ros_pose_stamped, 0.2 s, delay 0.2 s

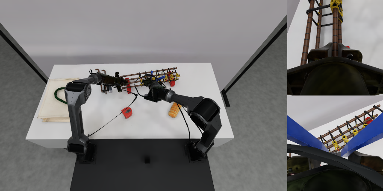R 396 -63 227, 77 7 -64, -18 -93 -32, 51. L 467 116 110, 32 -66 -68, -95 -19 -26, 12. Camera -161 3 1003, 51 -1 -86, -1 -100 1
right_pose: {position: {x: 0.3963, y: -0.0626, z: 0.2268}, orientation: {x: -0.893, y: 0.148, z: -0.411, w: 0.108}}
right_gripper: {position: 0.0512}
left_pose: {position: {x: 0.4674, y: 0.1157, z: 0.1096}, orientation: {x: 0.675, y: -0.619, z: 0.372, w: 0.149}}
left_gripper: {position: 0.0120}

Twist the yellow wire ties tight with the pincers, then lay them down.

right_pose: {position: {x: 0.4144, y: -0.0737, z: 0.2321}, orientation: {x: -0.876, y: 0.162, z: -0.439, w: 0.120}}
right_gripper: {position: 0.0469}
left_pose: {position: {x: 0.4672, y: 0.1157, z: 0.1096}, orientation: {x: 0.675, y: -0.619, z: 0.372, w: 0.149}}
left_gripper: {position: 0.0000}
